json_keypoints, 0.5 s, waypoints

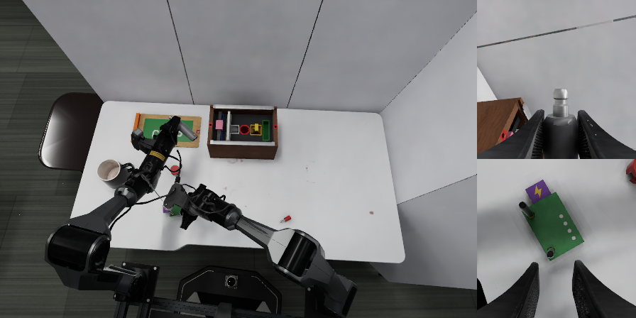R 230 160 110, 14 39 -91, 95 -31 1, 25. L 466 209 244, 96 -23 -17, 12 -23 97, 25. Camera 52 -18 996, 37 3 -93, 7 -100 0
{"right": {"points": [213.7, 113.2, 218.9, 208.6, 167.3, 109.5, 251.7, 153.2, 109.9]}, "left": {"points": [350.8, 236.3, 264.8, 468.5, 203.9, 266.0, 463.2, 214.1, 222.7]}}

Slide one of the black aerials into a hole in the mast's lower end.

{"right": {"points": [211.5, 113.7, 214.6, 203.3, 167.2, 104.9, 247.8, 153.1, 104.7]}, "left": {"points": [350.8, 236.3, 264.8, 467.1, 206.7, 254.4, 464.7, 211.3, 234.6]}}
